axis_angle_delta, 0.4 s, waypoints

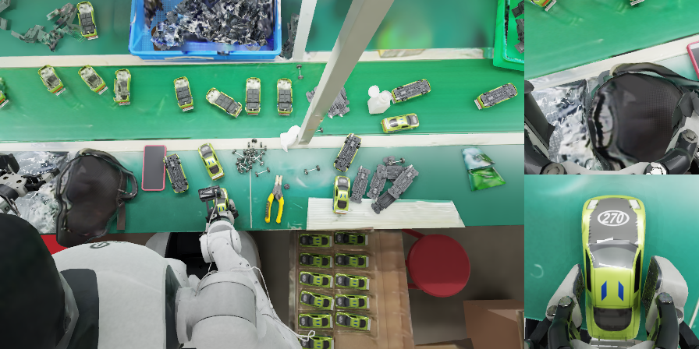R 223 -176 17, 49 10 -87, 21 -98 0, 62. L 356 349 209, 79 -22 -58, -27 -96 0, 120. Camera 170 -316 1092, 15 0 -99, -2 -100 0

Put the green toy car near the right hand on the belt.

right position: 0.1 0.0 0.5; rotation: 0.05 0.42 -0.91 0.4; gripper: 1.8
